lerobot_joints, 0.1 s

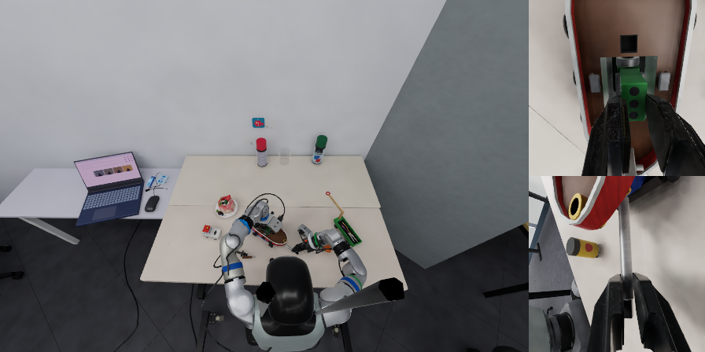R joints -49 -50 36 12 61 65 51, 255 -64 49, -10 81 -58, 58 -43 -69, 9. L joints -106 34 -103 37 -29 -5 -74, 342 66 105, -4 -9 -99, -81 59 -2, 18. Camera -72 47 1008, 63 2 -78, 0 -100 -3
{"right_j1.pos": -48.6, "right_j2.pos": -49.8, "right_j3.pos": 36.4, "right_j4.pos": 12.2, "right_j5.pos": 60.6, "right_j6.pos": 65.4, "right_j7.pos": 50.8, "right_grip.pos": 11, "left_j1.pos": -105.9, "left_j2.pos": 34.4, "left_j3.pos": -102.7, "left_j4.pos": 36.7, "left_j5.pos": -28.8, "left_j6.pos": -4.8, "left_j7.pos": -73.8, "left_grip.pos": 22}

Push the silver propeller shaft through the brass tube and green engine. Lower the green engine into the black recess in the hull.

{"right_j1.pos": -48.6, "right_j2.pos": -49.8, "right_j3.pos": 36.4, "right_j4.pos": 12.2, "right_j5.pos": 60.6, "right_j6.pos": 65.4, "right_j7.pos": 50.8, "right_grip.pos": 0, "left_j1.pos": -106.1, "left_j2.pos": 34.7, "left_j3.pos": -102.0, "left_j4.pos": 37.6, "left_j5.pos": -29.4, "left_j6.pos": -5.8, "left_j7.pos": -74.2, "left_grip.pos": 0}
